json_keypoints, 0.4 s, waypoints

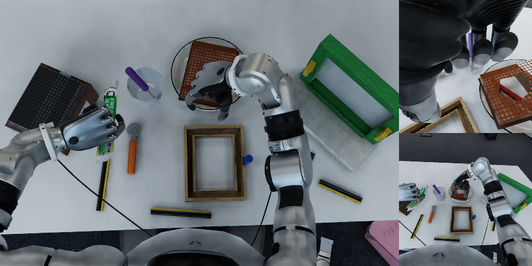R 314 -15 154, -46 -1 -89, -39 -90 22, 51, tips 2 -61 140, 1 -127 137, 13 -74 87, 27 -78 83, 40 -81 75. L 294 182 146, 65 -14 -75, 3 -98 21, 26, tips -4 75 133, -6 115 132, 5 79 82, 19 82 79, 34 82 75. Camera 61 -6 947, 25 1 -97, 4 -100 0
{"right": {"points": [369.3, -13.7, 260.5, 327.4, 16.6, 146.5, 299.6, -47.2, 162.0], "thumb": [2.0, -61.4, 139.6], "index": [1.1, -127.1, 137.1], "middle": [13.1, -74.0, 87.2], "ring": [26.8, -78.0, 82.6], "little": [39.8, -80.9, 74.6]}, "left": {"points": [216.9, 199.1, 235.9, 295.1, 159.2, 150.9, 293.7, 204.6, 140.9], "thumb": [-4.2, 75.1, 133.4], "index": [-5.8, 115.2, 132.4], "middle": [5.0, 78.8, 82.1], "ring": [19.4, 82.4, 79.2], "little": [33.9, 82.5, 75.2]}}

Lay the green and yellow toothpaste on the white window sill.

{"right": {"points": [369.2, -13.3, 260.7, 328.1, 18.4, 146.3, 299.0, -48.4, 162.6], "thumb": [2.2, -61.8, 139.6], "index": [1.2, -126.6, 137.1]}, "left": {"points": [209.8, 99.3, 223.8, 261.4, 43.7, 129.5, 269.2, 74.0, 121.3], "thumb": [-4.4, 74.5, 133.6], "index": [-5.9, 115.3, 132.4]}}
